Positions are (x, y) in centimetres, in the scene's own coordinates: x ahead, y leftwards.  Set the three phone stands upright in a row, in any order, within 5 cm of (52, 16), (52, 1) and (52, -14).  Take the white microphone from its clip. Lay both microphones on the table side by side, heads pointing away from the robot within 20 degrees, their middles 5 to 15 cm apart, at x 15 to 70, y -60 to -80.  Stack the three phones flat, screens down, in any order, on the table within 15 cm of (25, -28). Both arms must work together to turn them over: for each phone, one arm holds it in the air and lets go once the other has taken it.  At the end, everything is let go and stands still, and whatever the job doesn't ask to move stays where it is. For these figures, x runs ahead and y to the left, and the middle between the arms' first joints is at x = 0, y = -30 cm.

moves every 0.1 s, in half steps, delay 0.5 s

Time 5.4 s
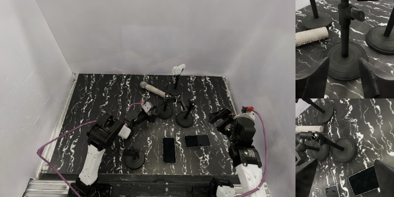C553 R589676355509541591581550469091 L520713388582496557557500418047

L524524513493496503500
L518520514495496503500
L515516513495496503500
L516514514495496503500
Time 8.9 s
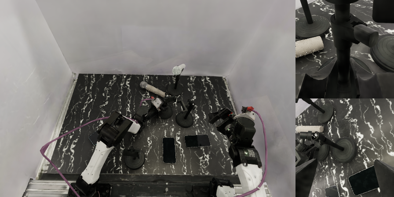C553 R589676355509541591581550469091 L534717398582499557557499418016

L413386518524474486490
L400386519526470485490
L424378522530476483490
L445368524533482482490
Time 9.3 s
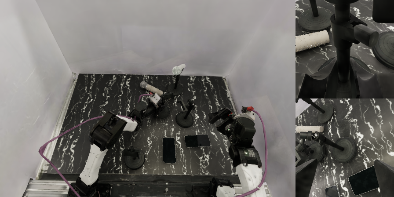C553 R589676355509541591581550469091 L528714398579509561561495421016

L442366524536480483490
L426368518536478483490
L435366516536480483490
L452366521538486482490
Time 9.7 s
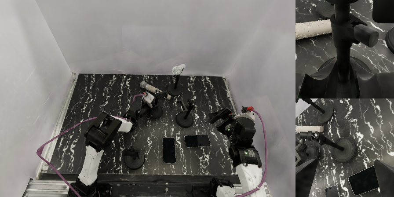C553 R589676355509541591581550469091 L517716399572514568570494428016

L445366524539482483490
L453370518539486483490
L433372517537480484490
L445366520539484483490
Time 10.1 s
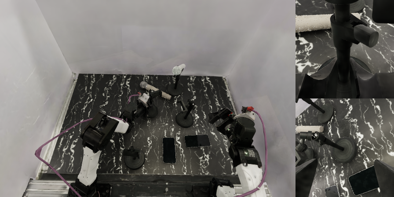C553 R589676355509541591581550469091 L508716400565515574576495435016

L428364522540480485490
L447364519540486485490
L434364519540482485490
L444366518540484487490
